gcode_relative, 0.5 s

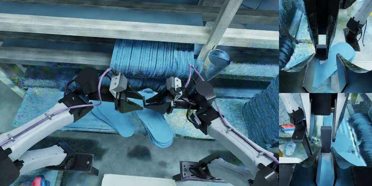R 198 -26 277, -1 100 1, 100 1 -1, 17. L 191 2 298, -1 -100 -5, -100 1 3, 39. Camera -93 1 858, 50 1 -87, 7 -100 3

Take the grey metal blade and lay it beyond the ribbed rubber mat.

T1 G91 G1 X1.6 Y-0.6 Z-1.4 A-0.2 B0.5 C-0.6 S0.0
T2 G91 G1 X-0.6 Y-5.7 Z1.0 A-0.2 B-0.1 C0.1 S33.8
